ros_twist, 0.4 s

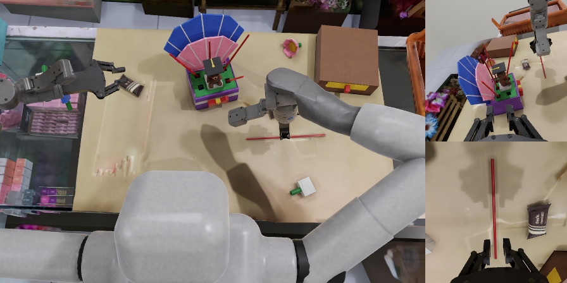R 351 -229 71, 4 -17 -98, 100 8 3, 19. L 414 183 260, 33 -91 -25, -93 -26 -27, 20. Camera 2 -45 1040, 31 1 -95, 2 -100 -1

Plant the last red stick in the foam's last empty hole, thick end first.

right_twist: {linear: {x: 0.001, y: -0.009, z: -0.056}, angular: {x: 0.01, y: 0.02, z: 0.00}}
right_gripper: {position: 0.020}
left_twist: {linear: {x: 0.000, y: 0.000, z: 0.000}, angular: {x: 0.00, y: 0.00, z: 0.00}}
left_gripper: {position: 0.020}
